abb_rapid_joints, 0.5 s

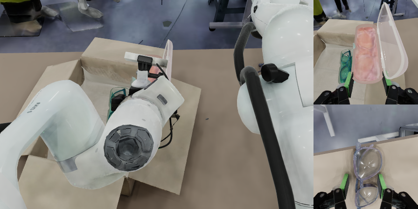R joints 29 45 -49 -87 35 116 76, 692 -509 11, -1 -1 -100, -98 18 1, 58. L joints 34 -43 -84 -131 3 161 -60, 425 -72 196, 79 -5 -62, -7 -100 0, 58. Camera -99 -88 826, 62 -1 -78, -1 -100 0
T_ROB_R: MoveAbsJ [28.9,45.0,-49.0,-86.8,35.4,116.2,75.6], vmax, fine, tool0;
T_ROB_R: g_MoveTo 57.6;
T_ROB_L: MoveAbsJ [33.9,-42.5,-84.2,-130.7,2.7,160.8,-59.7], vmax, fine, tool0;
T_ROB_L: g_MoveTo 58.3;

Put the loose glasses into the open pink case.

T_ROB_R: MoveAbsJ [28.9,45.0,-48.9,-86.8,35.8,116.5,75.8], vmax, fine, tool0;
T_ROB_R: g_MoveTo 0.2;
T_ROB_L: g_MoveTo 19.0;
